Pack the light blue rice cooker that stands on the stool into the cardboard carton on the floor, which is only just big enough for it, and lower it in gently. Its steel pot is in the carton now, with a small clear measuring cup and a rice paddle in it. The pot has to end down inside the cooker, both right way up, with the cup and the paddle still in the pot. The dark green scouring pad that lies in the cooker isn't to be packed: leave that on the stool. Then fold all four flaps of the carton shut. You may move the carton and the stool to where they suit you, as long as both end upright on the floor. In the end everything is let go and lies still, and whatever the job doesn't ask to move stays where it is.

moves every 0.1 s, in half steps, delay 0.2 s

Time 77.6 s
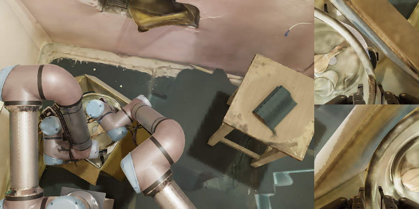C576 R457940340527596509406528482025 L389930326493598519402497482026

R504484500 L500484502
R508466501498500504500 L498468502498500498500
R512450503497500506500 L496454502494500499500
R523438504492498521474 L484454500483498494474
R533432504486496536474 L470458499475496491474
R541442504485496544474 L459478496469494489474
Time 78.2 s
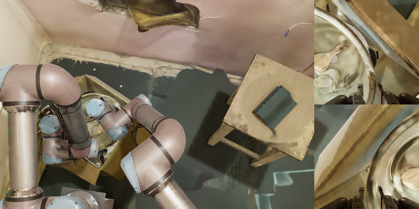C576 R457935340525596508405526482025 L388926327494598518402497482026

R547454505483496548490 L451494497466494488490
R547476505486496540488 L456516499473494491487
R545494505491498529500 L460532500481496492500
R543508505494498517500 L466542502489498495500
R541518508497500508500 L470548503494500499500
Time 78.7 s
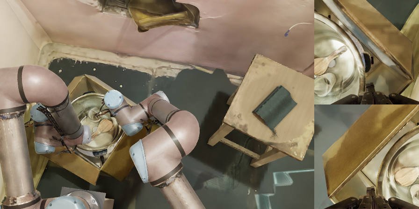C576 R464928341503600501402503479000 L382925327499600502402500479000

R541520508 L474546501
R541520508 L474542503
R544520501498504502500 L481532508498502500500
R547518493498506500500 L487524511498506500500
R552514480498512500500 L505518524498512500500
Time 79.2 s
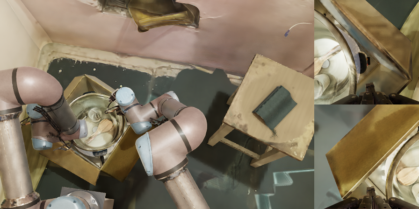C576 R469929343500600500402500479000 L378930328500600501402500479000

R555510468500520500500 L518512534498520500500
R557506453500528500500 L533508547498528500500
R562504441500536500500 L545506557500536500500
R561504429500542500500 L554506566500542500500
R559504419498546500500 L559504576500546500500
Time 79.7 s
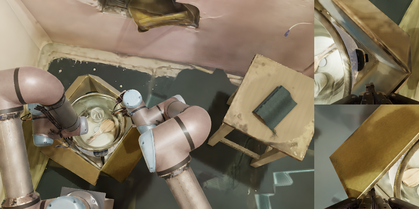C576 R476931339500600500401500488000 L380932333500600500401500488000

R553504414498550500500 L563502582500550500500
R548504408498552500500 L566500587500552500500
R500500500500500500500 L500500500500500500500
R500500500 L500500500500500500500
R493502513500490500500 L481500476500490500500
